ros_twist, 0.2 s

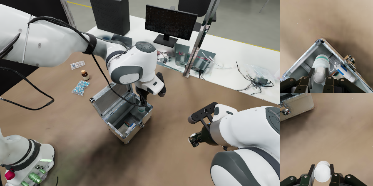R 400 -142 218, 14 20 -97, 82 -58 0, 32. L 471 150 188, -2 1 -100, -85 -53 1, 24. Camera 134 -9 792, 52 27 -81, 46 -89 0

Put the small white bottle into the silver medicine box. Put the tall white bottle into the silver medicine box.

right_twist: {linear: {x: 0.000, y: -0.002, z: 0.001}, angular: {x: 0.00, y: 0.00, z: 0.00}}
right_gripper: {position: 0.000}
left_twist: {linear: {x: -0.002, y: -0.001, z: -0.097}, angular: {x: 0.00, y: 0.00, z: 0.00}}
left_gripper: {position: 0.000}
